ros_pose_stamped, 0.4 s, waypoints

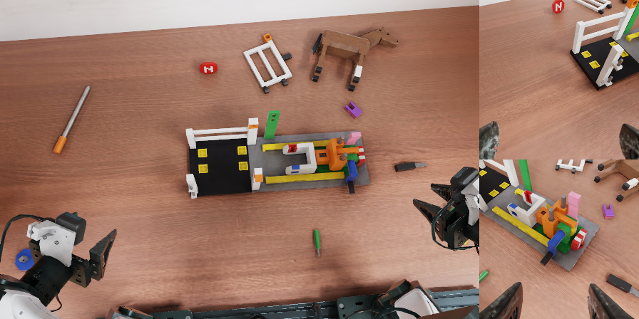R 196 -305 213, 68 46 -57, 56 -83 1, 43. L 188 304 205, 76 -41 -51, -46 -89 4, 76. Camera 49 61 910, 33 -4 -94, -8 -100 1
right_pose: {position: {x: 0.1960, y: -0.3048, z: 0.2133}, orientation: {x: -0.846, y: -0.262, z: -0.445, w: 0.134}}
right_gripper: {position: 0.0429}
left_pose: {position: {x: 0.1877, y: 0.3038, z: 0.2053}, orientation: {x: 0.845, y: -0.195, z: 0.479, w: 0.133}}
left_gripper: {position: 0.0760}

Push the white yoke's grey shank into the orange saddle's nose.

right_pose: {position: {x: 0.1896, y: -0.3029, z: 0.2176}, orientation: {x: -0.824, y: -0.208, z: -0.512, w: 0.122}}
right_gripper: {position: 0.0418}
left_pose: {position: {x: 0.1908, y: 0.3072, z: 0.2173}, orientation: {x: 0.829, y: -0.197, z: 0.509, w: 0.122}}
left_gripper: {position: 0.0761}
